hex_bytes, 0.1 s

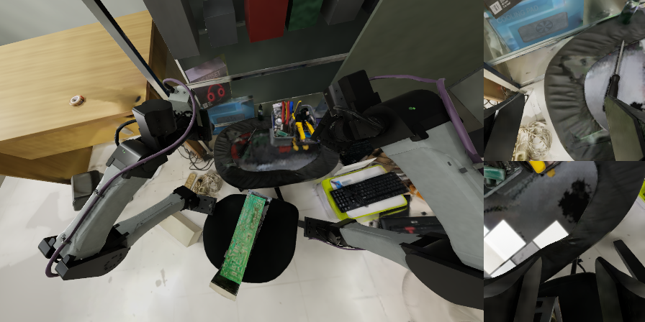R 234 428 218, 23 86 46, 84 6 -53, 51. L -186 404 300, 25 46 85, 96 -1 -27, 78. Camera 657, -9 93 35, 100 10 0

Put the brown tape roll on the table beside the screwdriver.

8008008008008008006688BD70B78E8B68137A91A2
